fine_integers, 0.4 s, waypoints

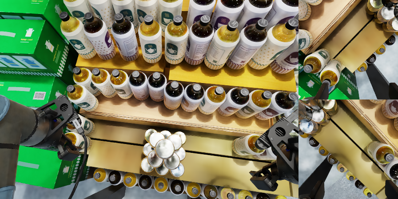R 315 -305 422, 0 0 -100, 71 -70 0, 88. L 312 259 421, 0 0 -100, -70 -71 0, 87. Camera 288 -30 950, 31 12 -94, 14 -99 -8
31513,-30467,42155,28972,12134,-7,8760,31165,25870,42110,-29023,11961,57,8730

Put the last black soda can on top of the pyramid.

31473,-32113,42263,28938,12136,-21,8752,31165,25877,42098,-29021,11955,71,8760
